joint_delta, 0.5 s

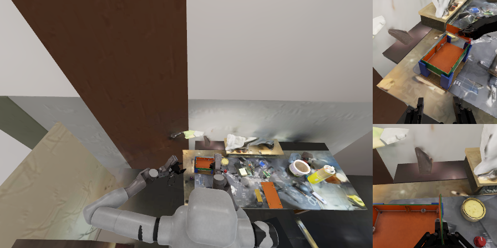R joints 2 11 -29 -119 43 52 -59, 466 -122 125, 80 -4 -59, -5 -100 -1, 3. L joints -53 78 80 -120 -62 11 -12, 410 126 159, 47 -73 -50, -84 -55 0, 49. Camera -63 66 1197, 65 3 -76, 4 -100 -1

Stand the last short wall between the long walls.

R494521485504502474501497 L500500500500500500500501
